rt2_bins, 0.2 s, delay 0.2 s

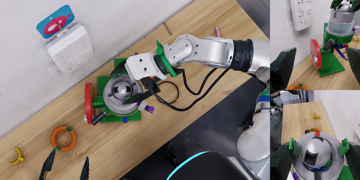R 282 -17 275, 17 88 -45, 98 -19 -1, 63. L 226 167 244, 62 -78 -5, -78 -62 0, 69. Camera 127 59 1050, 17 -12 -98, -60 -80 0

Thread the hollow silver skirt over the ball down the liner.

0 128 128 123 128 128 128 93 128 128 128 128 128 128 30
